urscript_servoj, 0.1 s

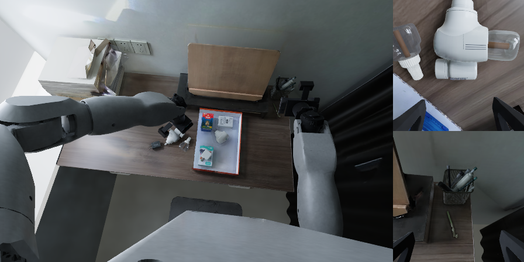R joints 6 -8 -1 97 0 -39 -1, 595 -297 234, 79 -10 -61, -1 -99 15, 89. L joints 53 39 -100 -78 -97 -50 16, 494 182 78, 1 0 -100, 62 79 1, 69. Torso joints -61. Base. Head 5 69. Camera 155 64 945, 35 4 -94, 10 -99 -1
servoj([0.1057, -0.1377, -0.0169, 1.6948, 0.0018, -0.6856, -0.0139]) # right
rq_move(2) # right
servoj([0.9169, 0.6821, -1.7523, -1.3549, -1.6874, -0.8699, 0.2755]) # left
rq_move(61) # left
set_torso([-0.061])
set_base([0.000, 0.000, 0.0000])
set_head([0.0944, 1.2123])

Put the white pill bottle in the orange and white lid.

servoj([0.9057, 0.6722, -1.7532, -1.3446, -1.6941, -0.8626, 0.2743]) # left
rq_move(59) # left
set_base([0.000, 0.000, -0.0004])
set_head([0.0944, 1.2143])
